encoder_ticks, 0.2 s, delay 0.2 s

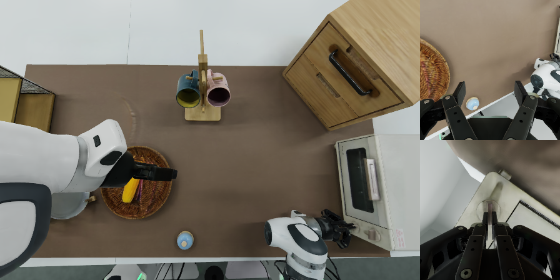R joints 14 -1 11 -162 -59 93 -51, 269 -511 74, -2 -98 -21, 84 10 -54, 8. L joints -39 -7 19 -111 -28 106 -1, 478 131 297, -9 -49 -87, -14 -86 50, 75. Camera 486 14 758, 16 -1 -99, -1 -100 1
2205,2040,2179,201,1374,3110,1470,8,1607,1963,2261,779,1731,3249,2037,75

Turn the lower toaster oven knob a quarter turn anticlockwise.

2204,2035,2171,190,1368,3124,894,0,1607,1963,2261,779,1731,3249,2037,75
